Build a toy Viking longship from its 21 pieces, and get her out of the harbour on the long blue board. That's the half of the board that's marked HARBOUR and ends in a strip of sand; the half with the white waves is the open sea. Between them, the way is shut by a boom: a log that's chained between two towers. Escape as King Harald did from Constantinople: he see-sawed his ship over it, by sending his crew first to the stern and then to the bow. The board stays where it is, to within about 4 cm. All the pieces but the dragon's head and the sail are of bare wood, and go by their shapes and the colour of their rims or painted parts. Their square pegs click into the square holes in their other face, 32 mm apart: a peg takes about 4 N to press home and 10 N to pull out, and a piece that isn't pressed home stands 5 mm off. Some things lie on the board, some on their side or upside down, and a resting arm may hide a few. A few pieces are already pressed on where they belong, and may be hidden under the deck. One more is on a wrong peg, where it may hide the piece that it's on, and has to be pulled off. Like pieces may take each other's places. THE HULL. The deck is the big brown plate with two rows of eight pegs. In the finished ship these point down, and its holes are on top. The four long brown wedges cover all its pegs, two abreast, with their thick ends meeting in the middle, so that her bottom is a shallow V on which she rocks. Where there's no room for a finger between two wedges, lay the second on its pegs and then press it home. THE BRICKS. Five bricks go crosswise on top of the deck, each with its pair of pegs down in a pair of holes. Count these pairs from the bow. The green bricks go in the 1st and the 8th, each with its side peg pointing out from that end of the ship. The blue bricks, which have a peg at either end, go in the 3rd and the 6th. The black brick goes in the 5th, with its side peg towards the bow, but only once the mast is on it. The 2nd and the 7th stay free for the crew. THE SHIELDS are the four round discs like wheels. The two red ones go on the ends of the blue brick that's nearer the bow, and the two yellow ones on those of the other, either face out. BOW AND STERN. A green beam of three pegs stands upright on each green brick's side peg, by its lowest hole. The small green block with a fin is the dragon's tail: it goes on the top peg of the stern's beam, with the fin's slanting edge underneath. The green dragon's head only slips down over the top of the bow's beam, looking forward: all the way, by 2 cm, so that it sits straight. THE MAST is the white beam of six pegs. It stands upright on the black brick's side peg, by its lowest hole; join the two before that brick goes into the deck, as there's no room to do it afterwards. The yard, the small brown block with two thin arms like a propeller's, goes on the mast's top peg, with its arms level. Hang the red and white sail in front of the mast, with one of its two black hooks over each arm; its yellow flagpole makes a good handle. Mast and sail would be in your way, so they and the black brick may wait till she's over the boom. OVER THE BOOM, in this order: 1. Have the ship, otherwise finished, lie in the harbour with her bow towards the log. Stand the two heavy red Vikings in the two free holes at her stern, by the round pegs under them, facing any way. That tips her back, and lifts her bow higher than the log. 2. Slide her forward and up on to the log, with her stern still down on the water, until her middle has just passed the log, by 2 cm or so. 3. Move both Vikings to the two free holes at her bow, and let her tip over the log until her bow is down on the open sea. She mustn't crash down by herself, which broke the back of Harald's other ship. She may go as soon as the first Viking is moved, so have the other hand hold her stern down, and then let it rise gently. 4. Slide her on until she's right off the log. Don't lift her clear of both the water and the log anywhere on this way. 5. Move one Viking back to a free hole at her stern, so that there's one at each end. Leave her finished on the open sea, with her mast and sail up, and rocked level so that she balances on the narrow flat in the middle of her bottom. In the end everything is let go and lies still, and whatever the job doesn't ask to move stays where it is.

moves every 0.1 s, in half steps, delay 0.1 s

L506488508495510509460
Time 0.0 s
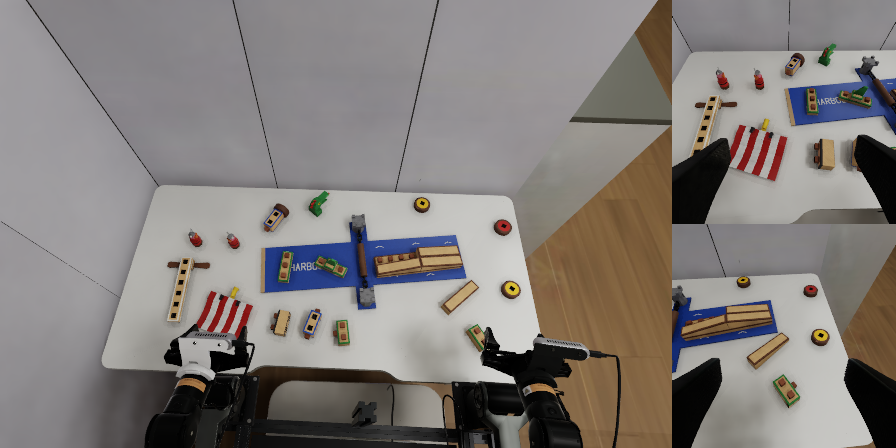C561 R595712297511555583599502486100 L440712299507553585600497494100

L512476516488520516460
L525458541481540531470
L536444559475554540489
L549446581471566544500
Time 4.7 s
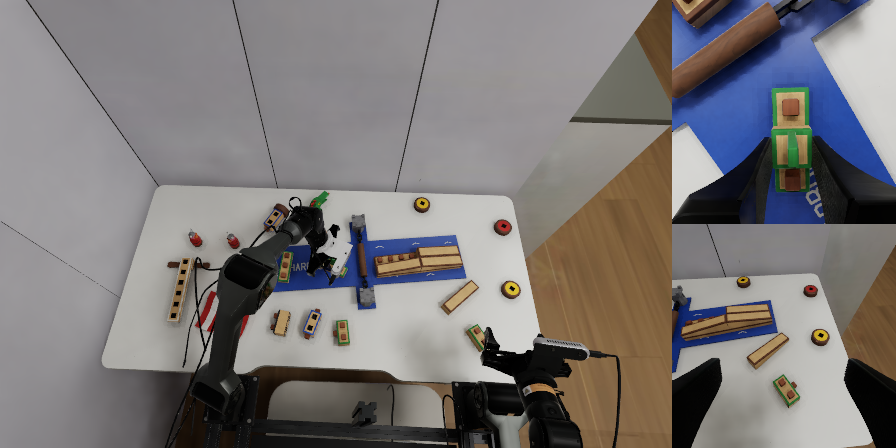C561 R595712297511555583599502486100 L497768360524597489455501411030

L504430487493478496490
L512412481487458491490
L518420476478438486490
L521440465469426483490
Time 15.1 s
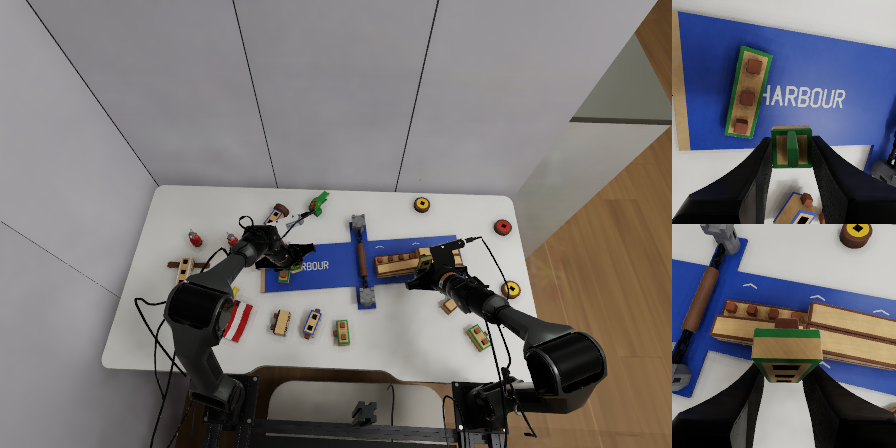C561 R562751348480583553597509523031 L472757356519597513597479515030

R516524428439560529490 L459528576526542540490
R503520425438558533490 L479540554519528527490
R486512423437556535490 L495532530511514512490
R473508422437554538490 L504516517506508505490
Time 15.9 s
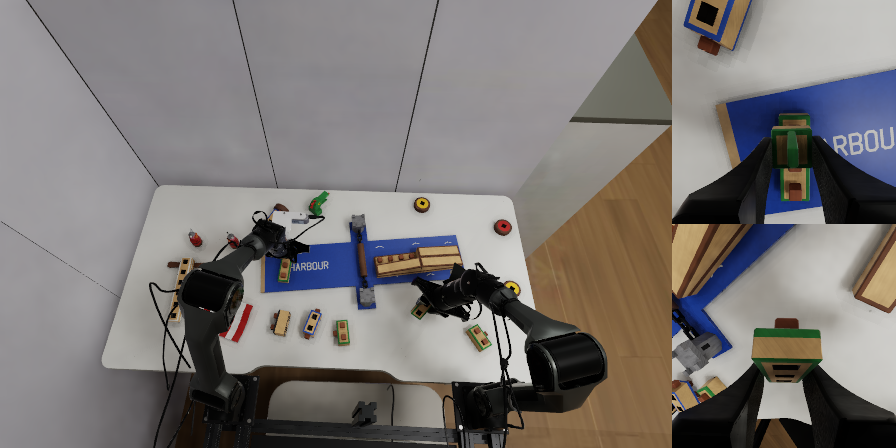C561 R559757324465594504578531445031 L464763367501597524599501490030

R429516453423540536490 L506502505
R430522462421540531490 L504500504
R439532472428536527490 L502498504
R445536481436532524490 L502498504
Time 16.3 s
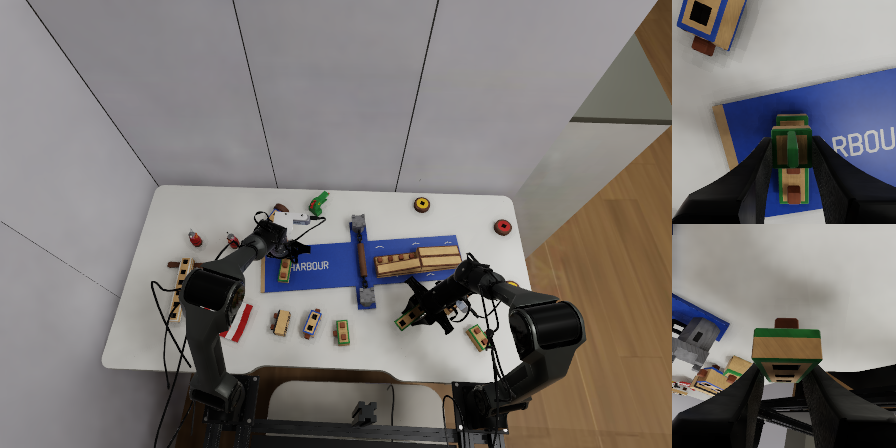C561 R549762317447582478556515419031 L464764367501597524599501489030

R464536487458520517490 L502498504
R478534491477510511490 L500498503
R488530495489502506490
R493532496495498503490
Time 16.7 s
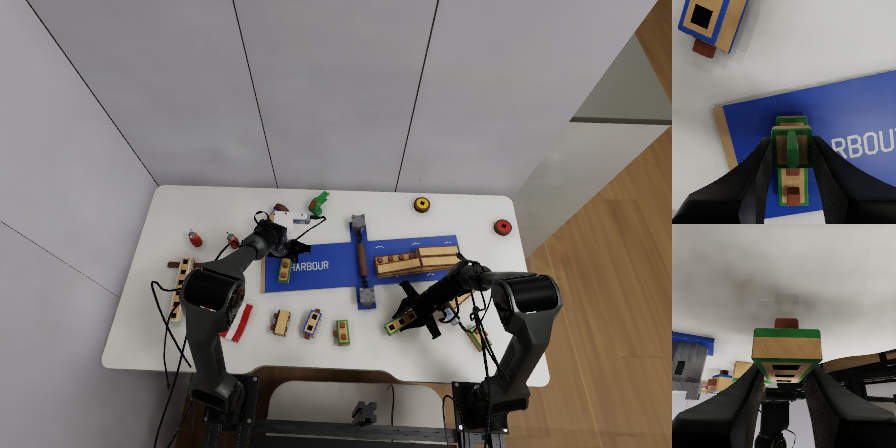C561 R544769315438572469545500411031 L464764367501597524599501489030

R496520499
R496508499
R496500499
R496498499
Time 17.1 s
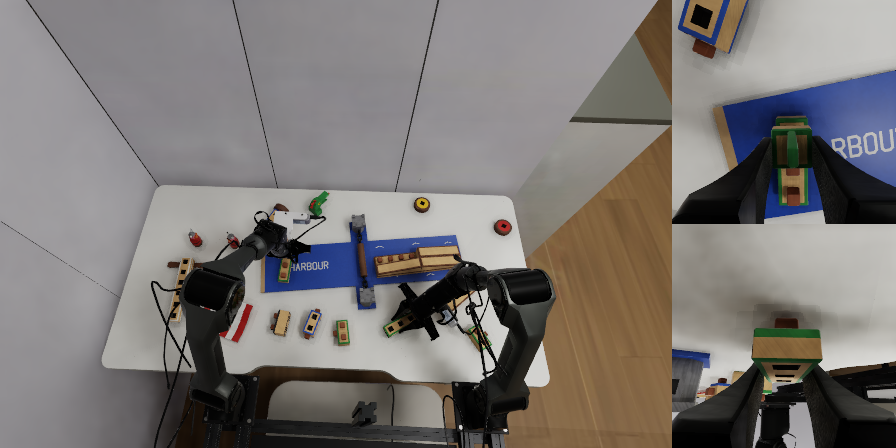C561 R544772315438572468545499411031 L464764367501597524599501489030

R496500499
R496500499
R497498497
hold
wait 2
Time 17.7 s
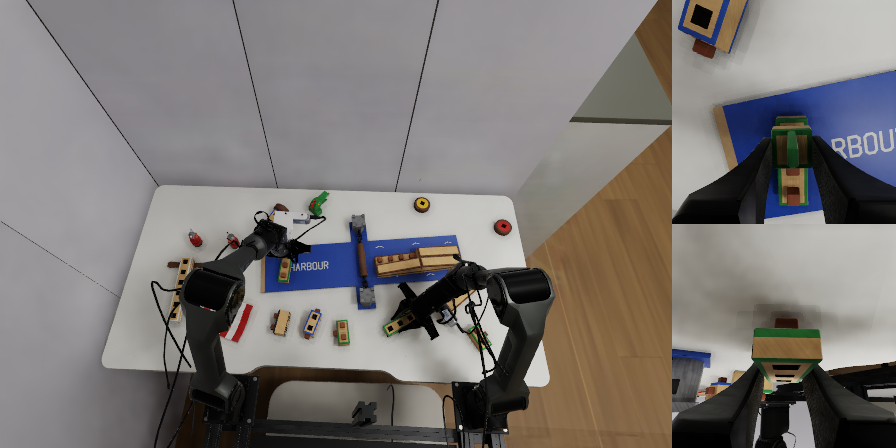C561 R543772315438571468545499411031 L464764367501597524599501489030

L501500501
L500502503
L500504503
L501508501501500499490
L501508501
L500508500
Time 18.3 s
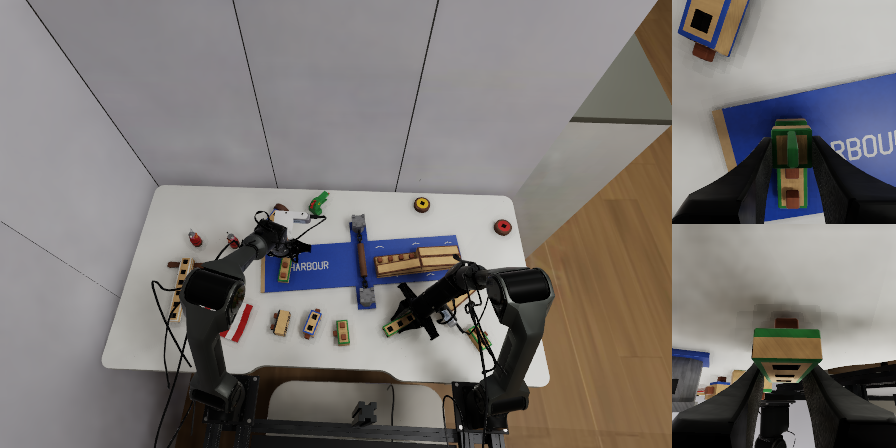C561 R543772315438571467545499411031 L465764368502597525599501489030

L498512496
L498516493
L498516493
L497516492
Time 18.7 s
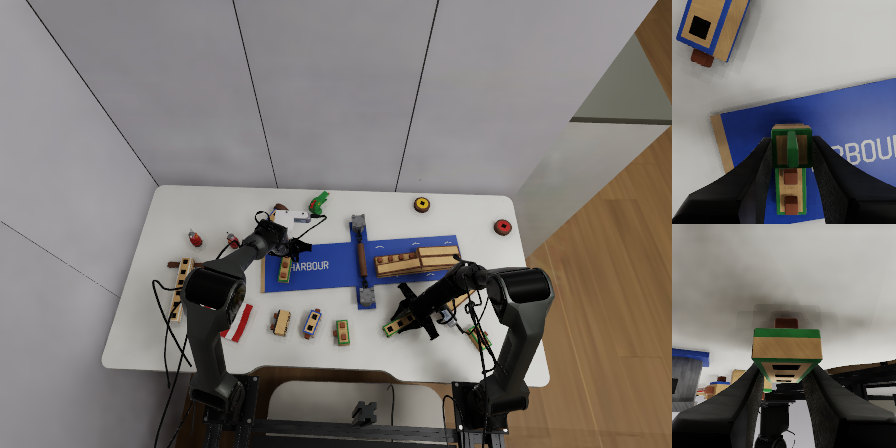C561 R543772315437571467545499411031 L465764369502596527599501489030

L497514492
L495512490
L497510489
L497510489
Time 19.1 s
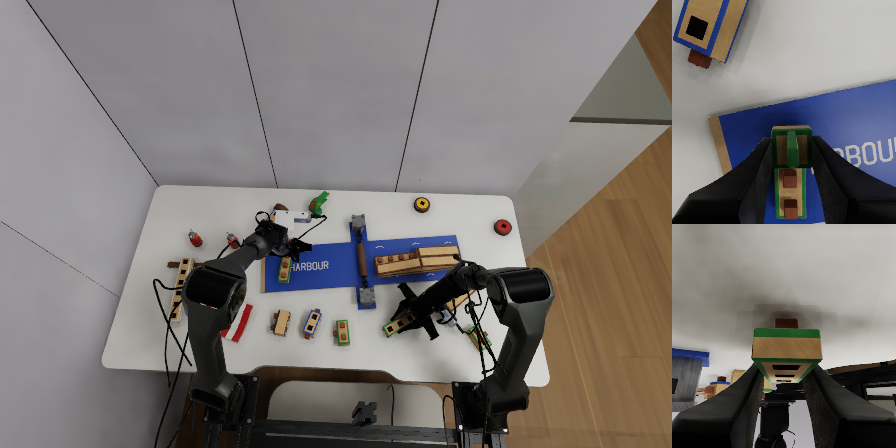C561 R543772315437571467545499411031 L465765369503596527599500489030

L495510490
L497508492
L497506495
L497506495
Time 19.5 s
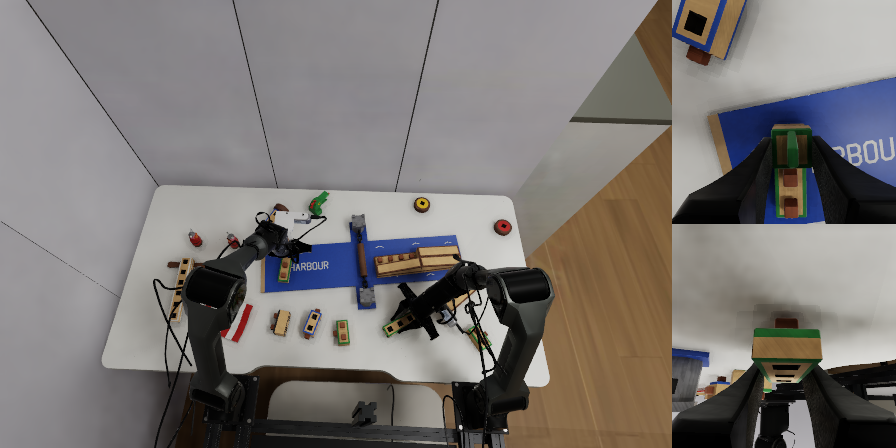C561 R543772315437571467545499411031 L465765369503596526599500489030

L497506495
L498504496
L498504496
L495502493
L495500490
L497500489
L495500488
L494502489
L492502488
